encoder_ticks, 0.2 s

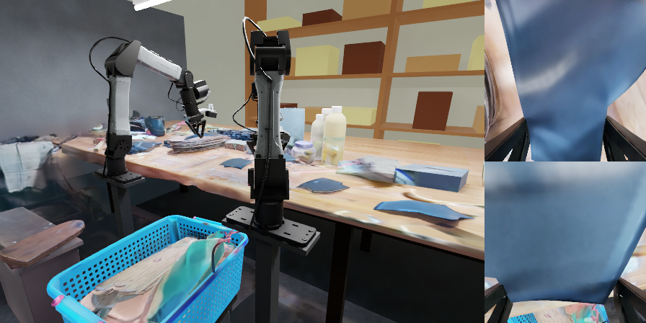R joints 32 112 85 -67 2 44, 301 -131 76, -3 -6 -100, -20 -98 6, 86. L joints -7 98 77 -55 2 21, 362 257 121, 24 -6 -97, -47 -88 -5, 65. Camera -457 -561 316, 78 55 -28, 58 -82 -1
2409,3320,3018,1290,2071,2544,86,1964,3167,2921,1427,2071,2282,65

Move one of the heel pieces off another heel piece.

2454,3368,3014,1336,2068,2507,44,2107,3115,2873,1430,2064,2274,24
